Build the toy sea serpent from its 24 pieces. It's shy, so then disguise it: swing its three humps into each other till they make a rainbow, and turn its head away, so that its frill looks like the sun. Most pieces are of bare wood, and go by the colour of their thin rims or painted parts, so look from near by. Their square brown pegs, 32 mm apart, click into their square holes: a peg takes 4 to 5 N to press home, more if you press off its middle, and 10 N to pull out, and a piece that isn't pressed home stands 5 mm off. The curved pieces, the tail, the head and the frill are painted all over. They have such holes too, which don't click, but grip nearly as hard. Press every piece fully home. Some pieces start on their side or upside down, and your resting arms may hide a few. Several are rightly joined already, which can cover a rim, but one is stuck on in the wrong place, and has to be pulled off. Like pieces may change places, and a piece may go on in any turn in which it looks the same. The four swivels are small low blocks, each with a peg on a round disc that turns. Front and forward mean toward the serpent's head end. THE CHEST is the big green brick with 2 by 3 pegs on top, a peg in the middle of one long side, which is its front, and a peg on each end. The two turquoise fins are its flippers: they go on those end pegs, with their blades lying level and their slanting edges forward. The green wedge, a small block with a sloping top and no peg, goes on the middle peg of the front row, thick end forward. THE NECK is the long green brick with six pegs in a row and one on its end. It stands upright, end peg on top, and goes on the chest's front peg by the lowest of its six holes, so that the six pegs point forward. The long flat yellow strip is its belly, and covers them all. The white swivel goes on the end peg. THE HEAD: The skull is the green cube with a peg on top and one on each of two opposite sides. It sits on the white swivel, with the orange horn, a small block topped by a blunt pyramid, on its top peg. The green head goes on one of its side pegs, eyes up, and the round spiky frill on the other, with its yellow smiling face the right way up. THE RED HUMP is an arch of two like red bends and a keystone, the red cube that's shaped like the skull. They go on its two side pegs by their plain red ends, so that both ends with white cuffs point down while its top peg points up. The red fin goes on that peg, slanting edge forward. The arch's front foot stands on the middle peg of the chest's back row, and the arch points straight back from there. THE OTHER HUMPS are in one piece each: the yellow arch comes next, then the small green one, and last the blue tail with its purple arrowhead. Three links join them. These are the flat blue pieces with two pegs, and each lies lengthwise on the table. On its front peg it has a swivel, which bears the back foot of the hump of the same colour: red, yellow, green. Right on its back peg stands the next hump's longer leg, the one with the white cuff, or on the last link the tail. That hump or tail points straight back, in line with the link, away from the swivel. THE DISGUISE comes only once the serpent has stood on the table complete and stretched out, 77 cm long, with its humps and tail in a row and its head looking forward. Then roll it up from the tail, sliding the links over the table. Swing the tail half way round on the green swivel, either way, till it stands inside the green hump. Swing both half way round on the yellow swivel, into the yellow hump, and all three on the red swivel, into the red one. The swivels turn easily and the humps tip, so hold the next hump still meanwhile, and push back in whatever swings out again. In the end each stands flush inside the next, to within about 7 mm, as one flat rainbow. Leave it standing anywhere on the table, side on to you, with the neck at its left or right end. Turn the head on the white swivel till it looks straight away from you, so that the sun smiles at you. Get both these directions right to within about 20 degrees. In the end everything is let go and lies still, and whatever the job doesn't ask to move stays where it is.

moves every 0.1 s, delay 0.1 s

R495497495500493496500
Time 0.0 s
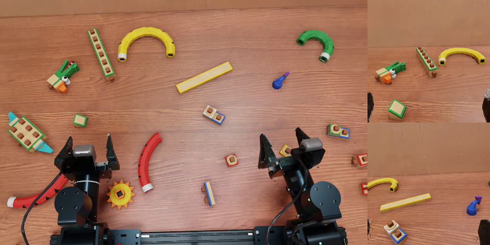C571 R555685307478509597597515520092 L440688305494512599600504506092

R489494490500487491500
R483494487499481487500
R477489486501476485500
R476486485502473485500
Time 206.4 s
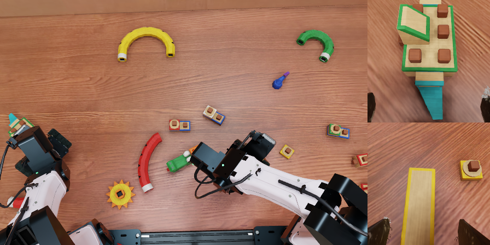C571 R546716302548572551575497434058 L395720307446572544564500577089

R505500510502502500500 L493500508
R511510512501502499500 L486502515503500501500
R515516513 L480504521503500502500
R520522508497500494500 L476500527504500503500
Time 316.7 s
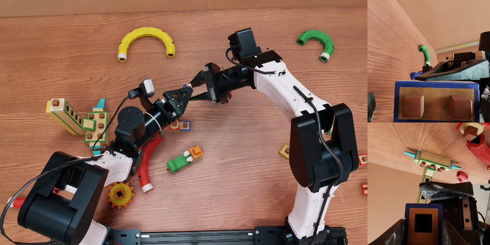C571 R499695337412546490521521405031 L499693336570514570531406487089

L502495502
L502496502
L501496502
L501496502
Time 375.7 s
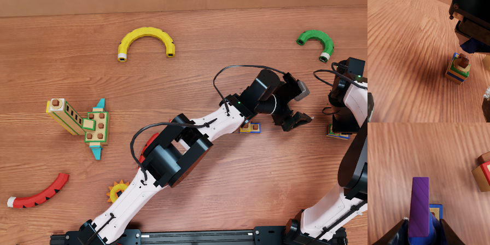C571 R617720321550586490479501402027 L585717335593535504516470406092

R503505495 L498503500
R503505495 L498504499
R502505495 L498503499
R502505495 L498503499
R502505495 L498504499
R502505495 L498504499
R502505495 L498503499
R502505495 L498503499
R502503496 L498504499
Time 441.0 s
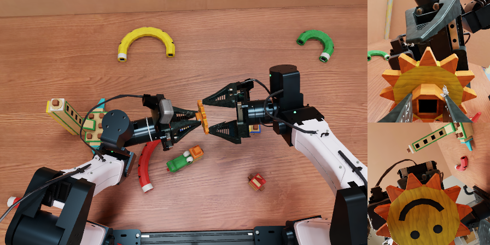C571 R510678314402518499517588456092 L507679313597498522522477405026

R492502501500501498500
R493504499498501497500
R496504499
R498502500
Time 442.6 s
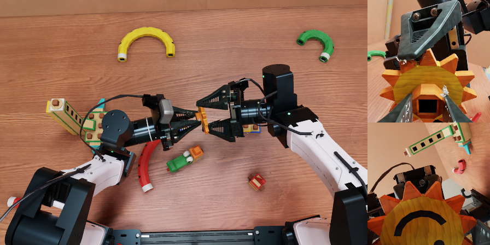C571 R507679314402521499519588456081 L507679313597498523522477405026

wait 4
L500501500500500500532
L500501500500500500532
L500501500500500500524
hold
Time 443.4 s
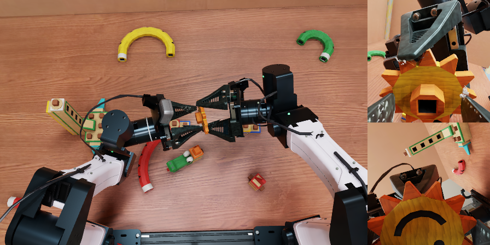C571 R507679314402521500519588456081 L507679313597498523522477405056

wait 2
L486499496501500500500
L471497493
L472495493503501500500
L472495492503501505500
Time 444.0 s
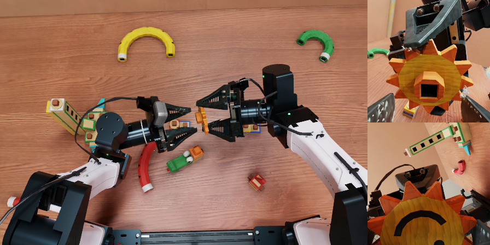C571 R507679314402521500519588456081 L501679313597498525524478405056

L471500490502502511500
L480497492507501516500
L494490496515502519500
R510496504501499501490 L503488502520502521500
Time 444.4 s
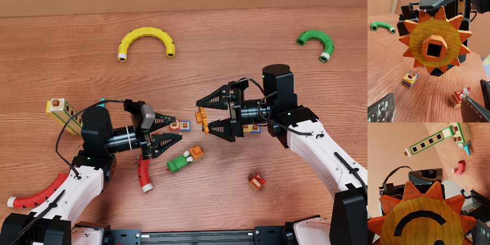C571 R507679314402521500519588456081 L494685308596518523528464411056

R521492508503500501490 L504493506520500522500
R533489511506500502490 L505500507517499523500
R540491513510499502490 L504503509513498523500
R530496512512498503490 L502499511512498517500
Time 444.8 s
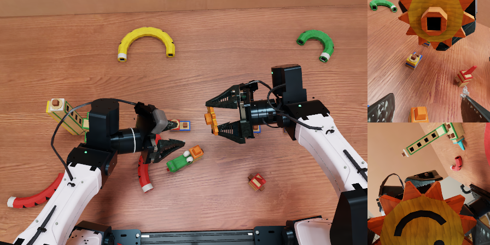C571 R514678313403524499521582447081 L496687305591536522532474409056

R531500514518497504490 L501499511510498516500
R535500511515498503490 L502502509506498517500
R534501513517498503490 L503500508505498515500
R521505511520498502490 L504505509504497517500
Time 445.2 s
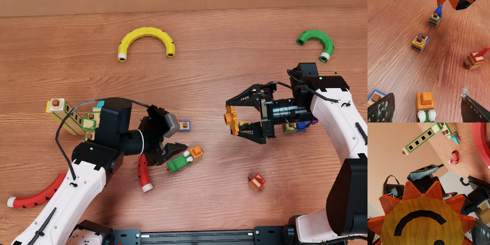C571 R525677313403523497520580443081 L497691305582552523537482409056

R509507506518498502490 L504513507500497521500
R504506503510499501490 L505516506499496523500
R503506503503500501490 L504515508500496524500
R503506503 L503513509501495524500
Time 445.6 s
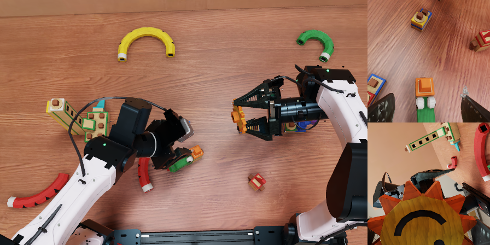C571 R528677314402522498520588458081 L499697302569570520540486409056

R503506503 L503513509500494524500
R503506503497502501490 L503515509500493524500
R503506503496502501490 L503515508499493524500
R503506503496502501490 L501518508500494518500
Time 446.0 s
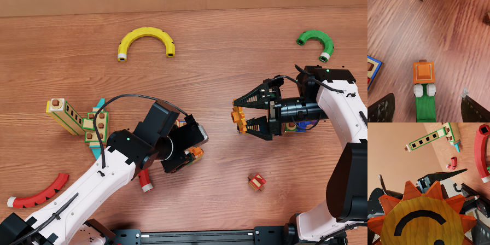C571 R528677314402522498521589460081 L501704300548586517543494410056

R503506502496502501490 L499519509501494511500
R503506502496502501490 L497518508501495506500
R503506502495502501490 L498518504500496504500
R503506502495502501490 L497520499498498504500
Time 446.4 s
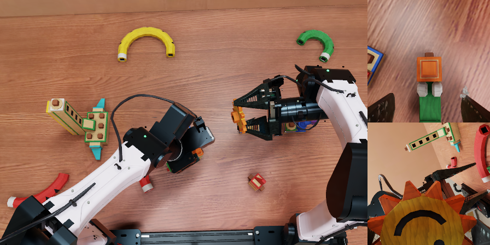C571 R528677314402522498521589460081 L501710301536591519547500412056

R503506502496502501490 L497519498497498504500
R503506502496502501490 L498516499497499503500
R503506502495502501490 L498514499498499503500
R503506502495502501490 L499514499498499502500
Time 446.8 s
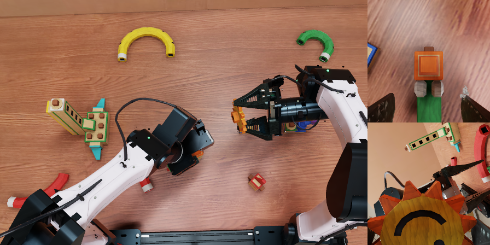C571 R528677314402522498521589460081 L500714301534592518547500412056

R503506502496502501490 L499511500
R503506503496502501490 L499507500
R503506502496502501490 L500502501500499501500
R503506502495502501490 L500502501
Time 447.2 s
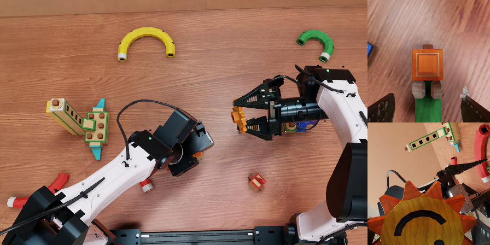C571 R528677314402522498521589460081 L500715300533593517547500412056

R503506502495502501490 L500502501
R503506502496502501490 L500502501
R503506502496502501490 L500501501
R503506502495502501490 L500502501
R503506502495502501490 L500501502
R503506502496502501490
R503506503496502501490
R503506502496502501490
R503506502495502501490
R503506502495502501490
R503506502496502501490
R503506502496502501490
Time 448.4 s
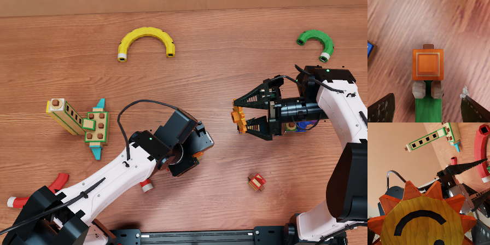C571 R528677314402522498521589460081 L500716300532593518548500412056

R503506502496502501490
R503506502495502501490
R503506502495502501490
R503506502496502501490
R502503501498501500490 L504509502
R500500500500500500490 L507519504499499500500
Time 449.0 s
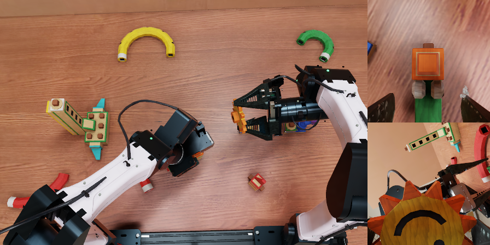C571 R528677314402522498521589460081 L501716301533593518548500412056

L506526502
L505529498497499502500
L502521496
L500519495498500502500
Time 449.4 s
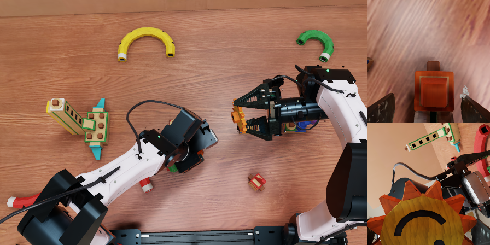C571 R528677314402522498521589460081 L504723304533592519549500413056

L500518495
L500519495
L498516493497500502500
L498513494497500502500
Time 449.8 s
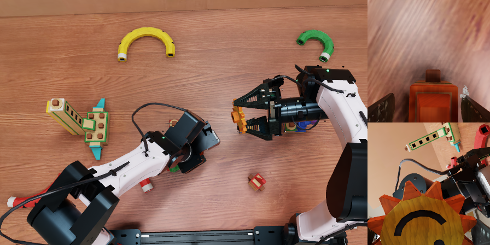C571 R528677314402522498521589460081 L505727304533592519549500413056

L499512495
L500513496
L499510495
L499509495
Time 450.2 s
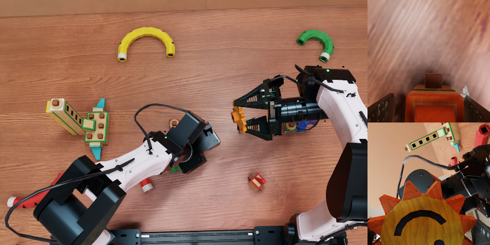C571 R528677314402522498521589460081 L506729305533593518549500413056

L499508495
L499506495500500501500
L499503495
L497503495
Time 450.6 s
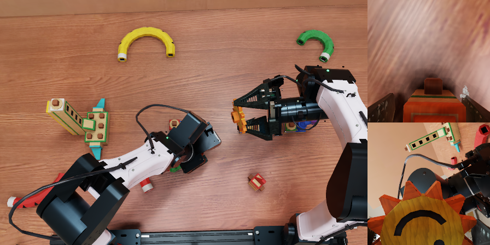C571 R528677314402522498521589460081 L506730305533593519549500413056

L496503495
L496503495
L496503495
L496503495
L497502495
L498501497
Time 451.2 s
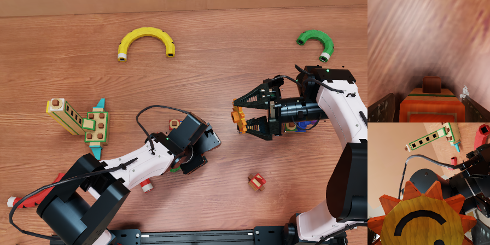C571 R528677314402522498521589460081 L506731304532593519550500413056

L500499498
hold
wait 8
L500498500500501499460
L500498500500501499460
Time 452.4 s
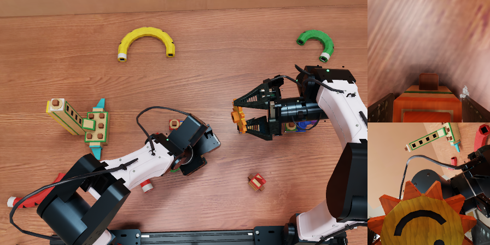C571 R528677314402522498521589460081 L506731304532593518549500413046

L500499500500500499466
L500499501500500499470
L500499501500500499470
L501499501500501499470
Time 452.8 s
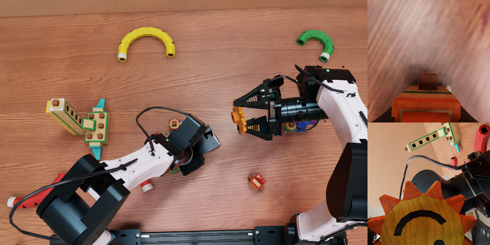C571 R528677314402522498521589460081 L506731303532593518549500413031

L501498501
hold
L501498501
hold
hold
hold
L501498501
hold
L502499500
L502499500
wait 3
R499503496496500498490 L504484504502500498490
R498507492491501496490 L507470507504500497490
R498506491491501496490 L508471509504500497490
R497508487488501495490 L513463516506500495490
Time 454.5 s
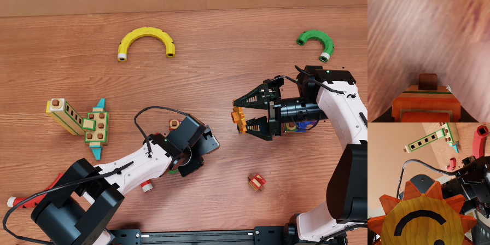C571 R528678313403524498522588457081 L505727303533593518549500413031

R497509486486501495490 L514459517506500495490
R497509488487501495490 L512465514506500495490
R495510486484501493490 L503469504511501496490
R493511484481501490490 L491475490513502498490
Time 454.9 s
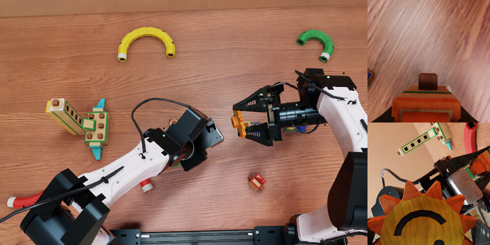C571 R528680311404528498525582449081 L508717305537590523548502413031

R492512480477502487490 L486478486518503499490
R492513479475502486490 L488481489522503499490
R493514479473503485490 L490483494524503499490
R494516480473504485490 L488484495524502500490
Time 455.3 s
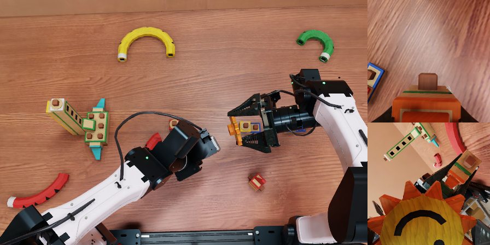C571 R526682307407536493532570436081 L505709300544582536545515412031

R495516479473504484490 L487484496525502500490
R495516479474504484490 L487483496525501499490
R494516479474504484490 L487483496525501500490
R494516479475504484490 L487482496525501500490
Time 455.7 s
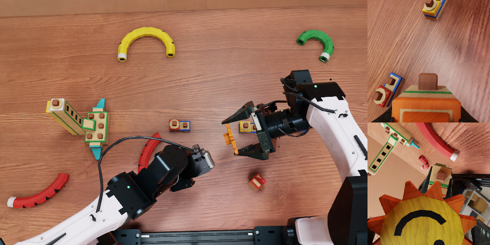C571 R524686301413548485539546420081 L503702296552565555541537417031

R488515481480503487490 L497477501519499500490
R485514483486503490490 L505474505513498500490
R484512486490503493490 L511473508509497500490
R486510487491503495490 L513468510508496498490
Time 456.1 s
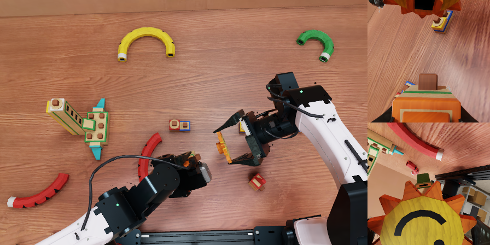C571 R520689298418553480542533415081 L503697294555556562539548422031

R489509489491503496490 L512470511507496498490
R494505492493502496490 L505485509504496500490
R497502496495502497490 L501497506502496502490
R498500498498501498490 L499502505501497503490
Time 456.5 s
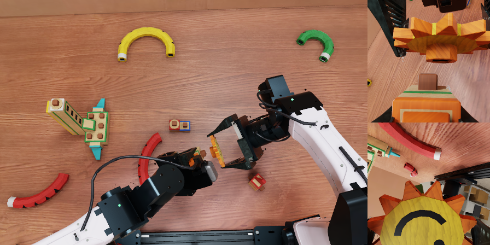C571 R516691296418554479541527413081 L506691295555552565541551425031

R498499499 L499505504500497503490
R498498500 L498507504500497504490
R498497501501500499490 L497510503499497504490
R498496502 L496512503499497505490
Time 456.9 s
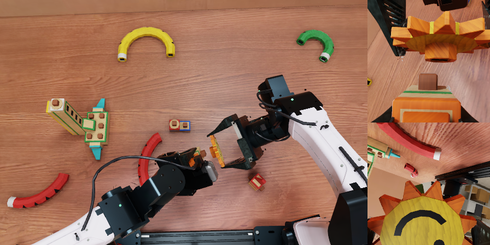C571 R516690296418554479540527412081 L506692295555552565540552425031

R498496502 L496512502499497504490
R498496502 L496511502499497504490
R498496502 L496510503500497504490
R498496502 L497508503500497504490
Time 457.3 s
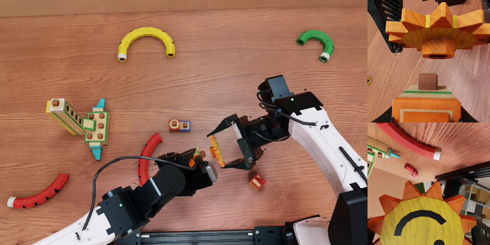C571 R516691296418554479540526412081 L505693295554553565540552424031

R498496502 L497508503500497504490
R498496501 L497508503500498503490
R499498501 L497508503500498503490
L497508503500498503490
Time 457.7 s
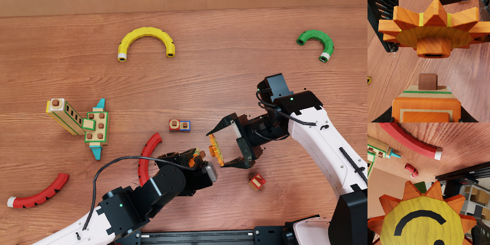C571 R516690296419555479540527413081 L505693295554553565540552424031

L498506503500498503490
L498506503500498503490
L498506503500497502490
L498505503500497502490
L498506503500497503490
L498506503500497503490
L498505503500497502490
L498505504500497502490
L498506504500497502490
L498506503500497502490
R497499498501500499490 L499503502500499501490
R495498497501500497490 L500501500
R496498497 L500501500500500500490
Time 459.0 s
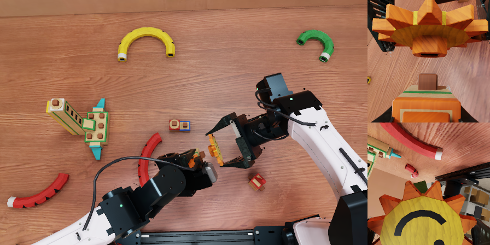C571 R515689296420556479541528413081 L505693294554554565539552424031

R496499498
R495500499499500499490
R496500498 L500502501
L499503501
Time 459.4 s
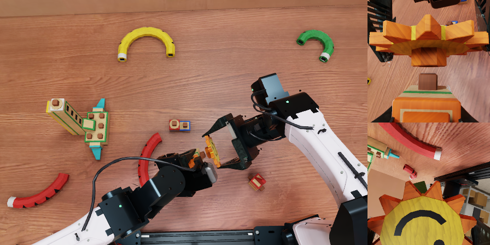C571 R513689295420557479542527413081 L505693294555553565540552424031

L499503502
L499503502
L499503501
L500503501
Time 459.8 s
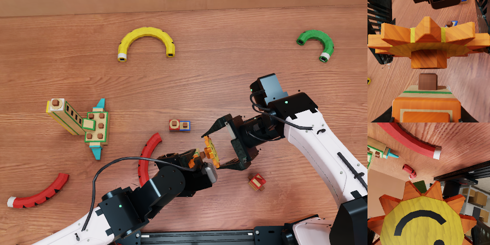C571 R513689295421557478542526413081 L505693294555553565539552424031

L499503502
L499502502
L499502502
L500502501
L500502501
L500502501
L499502502
R499500499500500499490 L500501501
R498499498501500498490 L500500500500500500490
R499499499
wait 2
L500502501
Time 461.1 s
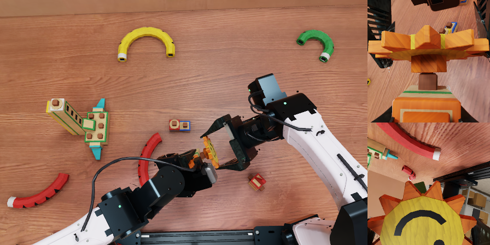C571 R513689295422558479543526413081 L505693294555553565539552424031

L500502501
L500502501
L500502501
L500502501
L500502501
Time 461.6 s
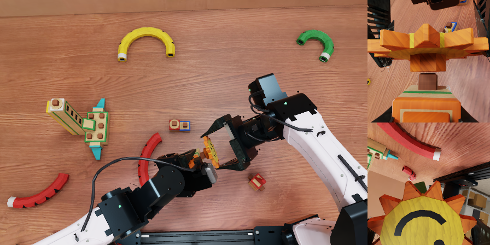C571 R513689295422558479543526413081 L505693294555553565539552424031

hold
hold
hold
hold
hold
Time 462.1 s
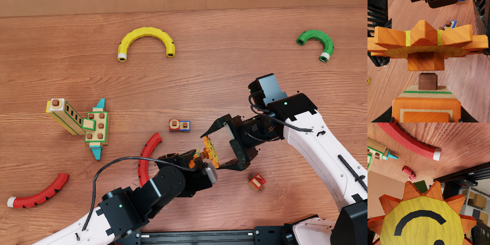C571 R513689295422558479543526413081 L505693294555553564539552424031

L499499502501499498490
L498499504501497496490
L498501503500497497490
L498501502
L498499502
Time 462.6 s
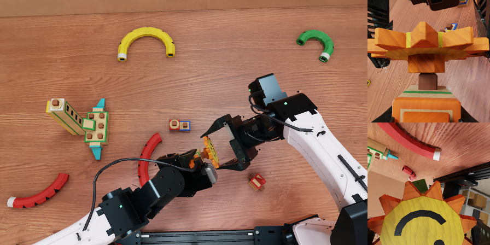C571 R513689295422558479543526413081 L506693294556551565540552425031

L498500501
L498499501
L498500502
L498499502
L498499502
L498499502
L498499501
L498499502
L498500502
L498499502
R500500499 L499500501500499500490
R501501498499500499490 L500501500
R500501498
hold
R498502500501499499490
R497502499 L499500502
R496502498
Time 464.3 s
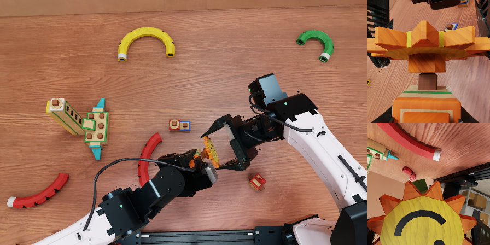C571 R513689295422559479543526414081 L506693294556551565541552425031

R496502498
R496502499
R497501499
R497501498
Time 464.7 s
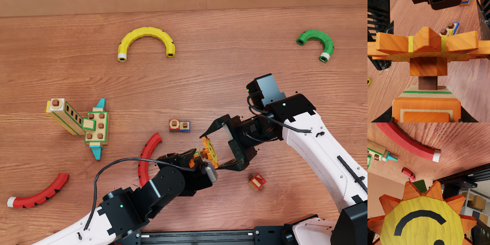C571 R512689295423560479543526414081 L506694295555551566541552425031

R498501498
R498501498
R498501498
R498501498
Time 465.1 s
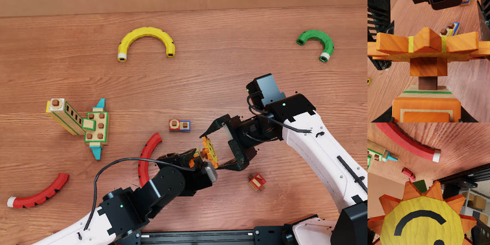C571 R512689295423560479543526413081 L506694295555551566542552425031

R497501498
R498501498
R498501498
R498501498
R498501498
R498501498
R497501497 L502498500
R495501497501500501490 L503496500500501499490
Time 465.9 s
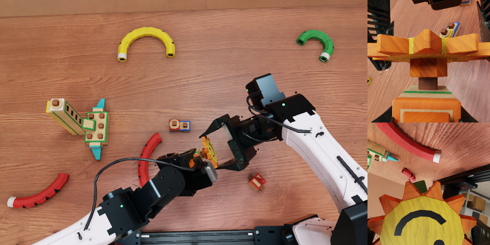C571 R512690295423560480543527414081 L505694295555551566542552425031

R494502495500500502490 L508485501502501496490
R493502492497500502490 L513474502503503493490
R494506488494499502490 L516471499503505491490
R492508486492498503490 L519467498503506490490
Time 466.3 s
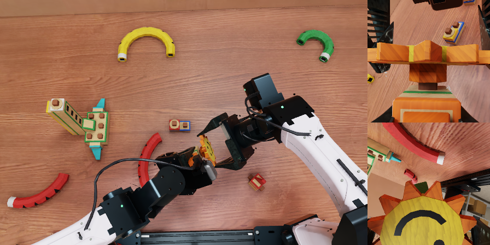C571 R510689296423561482543529415081 L505693296554550568544553427031

R494511484491497502490 L521465496503507489490
R493513482490497502490 L523460495504508488490
R492514480489496502490 L524458494504509487490
R492515478488495503490 L525457494504510486490
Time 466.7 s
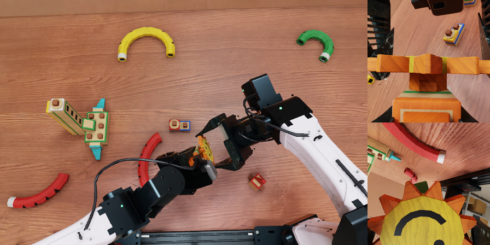C571 R510689296423561482543529415081 L505693296554550568544553427031

R492514479487494503490 L525456494505511485490
R492513479487493504490 L525456494506512485490
R492513480488495504490 L525456494505510484490
R492512480489497505490 L526456494505508483490
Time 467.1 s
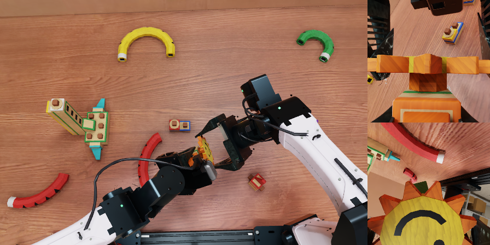C571 R509690296422560481543529415081 L505693296554551567543552426031

R493512479489498503490 L526455494504507484490
R494511478490498502490 L527455493503507486490
R493510478490497500490 L527453494503508486490
R493509480490495499490 L527452495504509487490
